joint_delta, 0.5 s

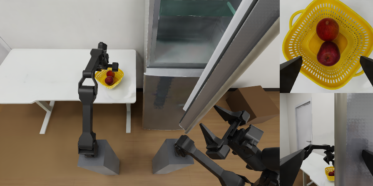R joints 45 6 76 -57 1 0, 19 -234 542, 70 69 21, 70 -71 0, 86. L joints -4 140 130 -60 0 0, 551 216 165, 32 -2 -95, -6 -100 0, 86. Camera -161 8 964, 54 -3 -84, -2 -100 3

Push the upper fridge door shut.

R504524455550492499500 L500500500500500500501
